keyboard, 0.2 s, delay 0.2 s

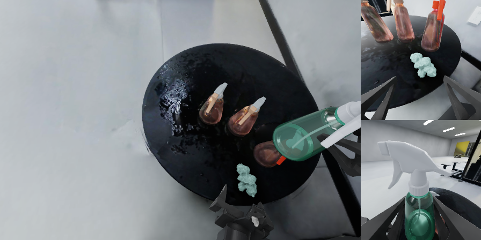R 244 236 101, -85 6 52, 52 0 85, 53. L 189 521 -5, 40 47 78, 89 -1 -45, 99. Camera 573, 2 91 41, 100 -3 0

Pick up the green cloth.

R> x18
